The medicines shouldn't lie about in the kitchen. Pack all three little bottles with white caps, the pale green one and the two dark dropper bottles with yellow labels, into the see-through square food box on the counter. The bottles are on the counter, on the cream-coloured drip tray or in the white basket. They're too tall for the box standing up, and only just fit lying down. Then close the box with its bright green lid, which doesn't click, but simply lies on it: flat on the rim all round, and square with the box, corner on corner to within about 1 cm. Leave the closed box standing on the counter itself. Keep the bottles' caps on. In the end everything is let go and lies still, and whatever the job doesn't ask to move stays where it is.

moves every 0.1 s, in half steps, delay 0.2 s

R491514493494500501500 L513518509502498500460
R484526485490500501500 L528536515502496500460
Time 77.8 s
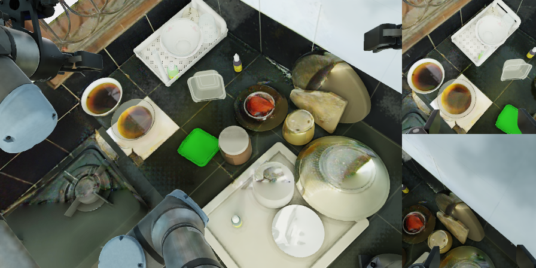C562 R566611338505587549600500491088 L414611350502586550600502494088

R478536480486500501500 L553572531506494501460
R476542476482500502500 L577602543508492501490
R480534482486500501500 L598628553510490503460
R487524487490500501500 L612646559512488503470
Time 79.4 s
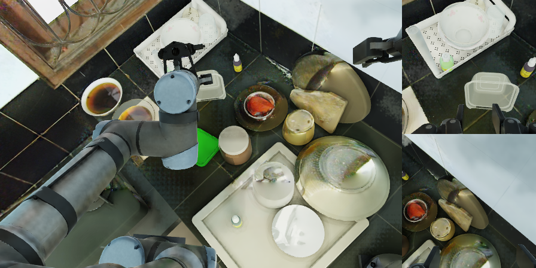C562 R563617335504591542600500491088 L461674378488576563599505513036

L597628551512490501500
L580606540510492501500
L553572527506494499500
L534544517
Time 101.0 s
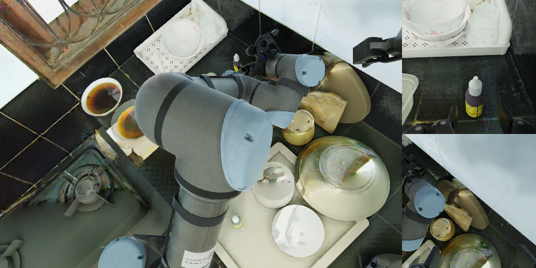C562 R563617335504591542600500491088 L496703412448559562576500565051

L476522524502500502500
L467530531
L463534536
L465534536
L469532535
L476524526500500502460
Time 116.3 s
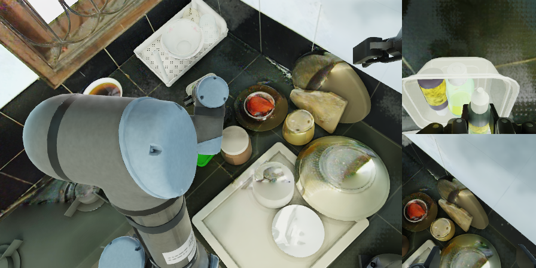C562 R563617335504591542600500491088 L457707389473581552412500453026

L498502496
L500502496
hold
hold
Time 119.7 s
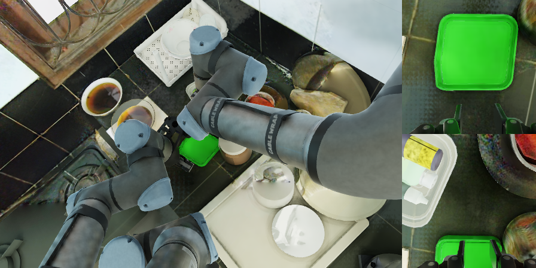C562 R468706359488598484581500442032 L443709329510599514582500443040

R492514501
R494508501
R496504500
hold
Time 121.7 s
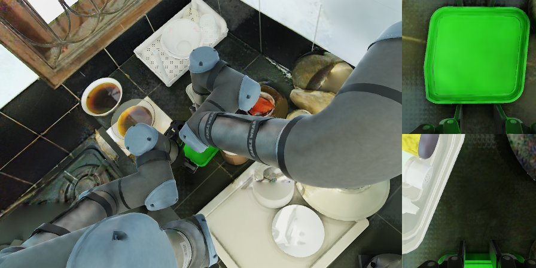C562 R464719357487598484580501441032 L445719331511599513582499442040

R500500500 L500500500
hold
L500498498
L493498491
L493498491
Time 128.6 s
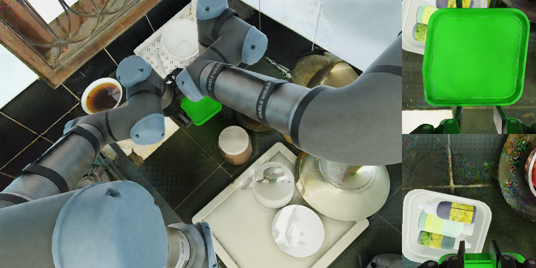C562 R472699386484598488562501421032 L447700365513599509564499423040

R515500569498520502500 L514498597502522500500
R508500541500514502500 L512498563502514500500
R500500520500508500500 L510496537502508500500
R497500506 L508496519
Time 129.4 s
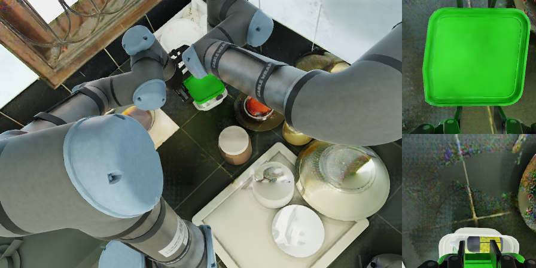C562 R476699399483598490551501414032 L448700382514599508554499416040

R491500495 L507494505
R491500495 L506494503
R491500495 L506496503
R491500495 L506496503
R491500495 L506496503
R491500495 L506496503
R491500495 L506496503
R491500495 L506496503
R493518495 L506512503
R493536495 L508530503
R493542495 L508536503
R493544493 L508538501
R493532493 L508526501
R493522493 L506516501
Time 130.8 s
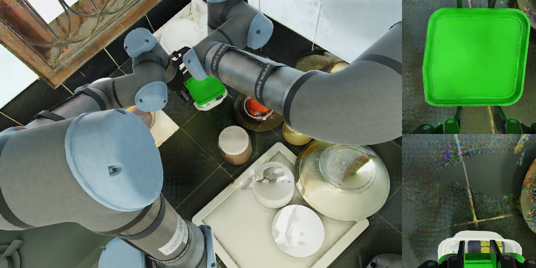C562 R476703399483598490551500414032 L449704382514599508554499416040

R498514496 L502508500
R502508500 L498504498
R506504501 L493500495
R509502505 L489498493
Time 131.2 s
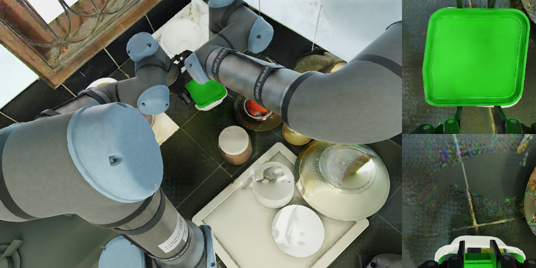C562 R476706399483598490551500414032 L449706382514599508554499416040

R509502505 L489498493
R509502505 L491496495
R507500505 L494498497
R504500504 L498498498
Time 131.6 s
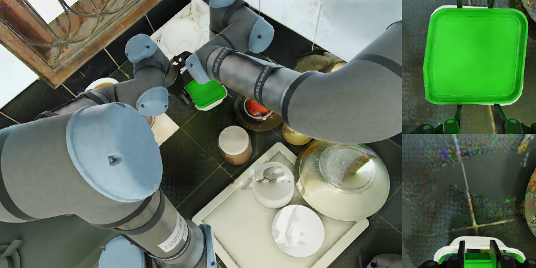C562 R477706399482598490551500414032 L448706381515599508553499415040

R504500502
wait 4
R504478502 L496476498
R505456506 L494456497
R511428509 L487430491
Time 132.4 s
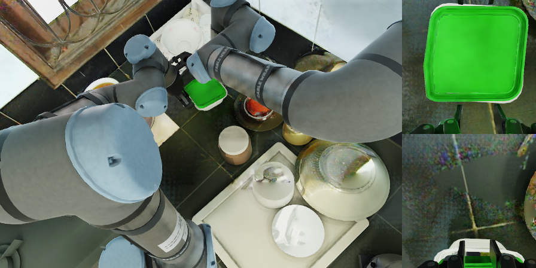C562 R477706400482598490551500414032 L447706381515599509553500415040

R516402515 L481406490
R526384518500498502540 L472388485500500500540
R534370523500498502540 L466376479500500500540
R532382521500498502540 L466388479500500500540
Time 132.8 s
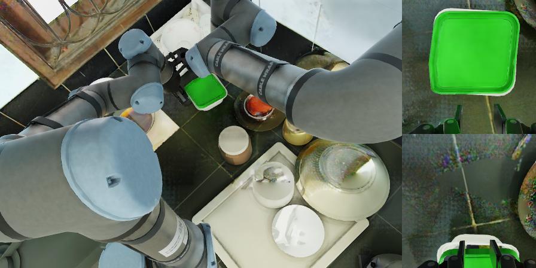C562 R479698401483598490551500414032 L446697380514599508553499415040

R530396519500500502540 L470402481500500500540
R521426514500500500540 L479432486500500500540
R513450509500500500532 L487458491500500500527
R507470505500500500517 L492476497500500500513
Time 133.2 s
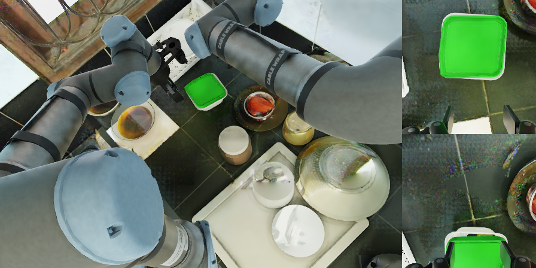C562 R483685403482598489552500414071 L442684377514599508553499416074

R502482504500500500516 L496488498500500500508
R500488502502500500511 L498494500500500500505
R500490502
R500492500
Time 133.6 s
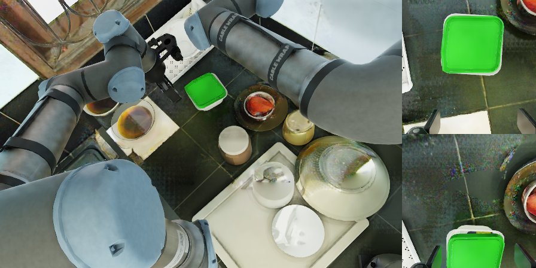C562 R484683404482598489552500414088 L441682376514599508554499416087

R498494500
R498494500
R498496500
R498494500
R498494500
R498494500
R498494500
R498494500
R498496500
R498496500
hold
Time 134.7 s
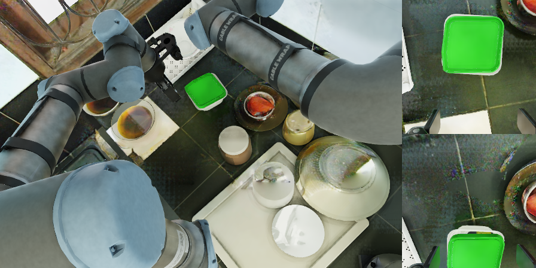C562 R484682404482598490552500414088 L441681377514599508554500416087

hold
hold
hold
hold
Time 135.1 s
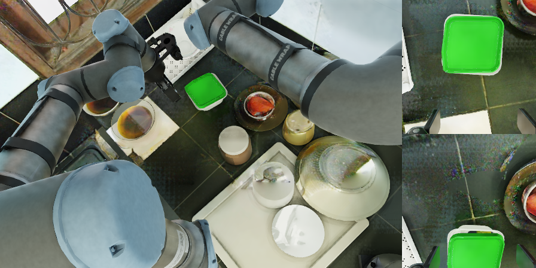C562 R484682404482598490552500414088 L441681377514599508554499416087

hold
hold
hold
hold
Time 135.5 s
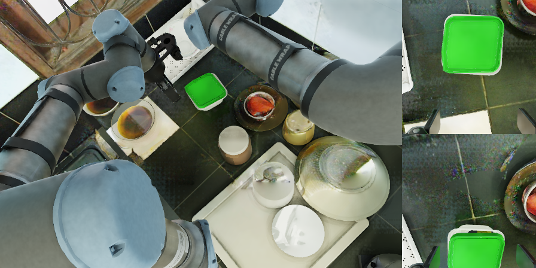C562 R484682404482598490552501414088 L441681377514599508554499416087

hold
hold
hold
hold
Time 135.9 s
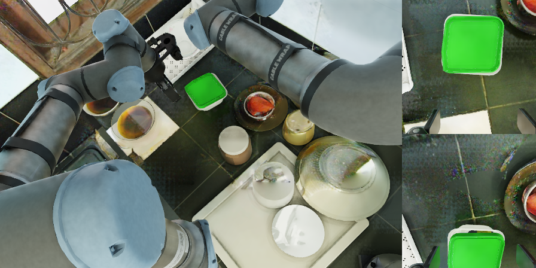C562 R484682404482598490552501414088 L441681377514599508554499416087

done
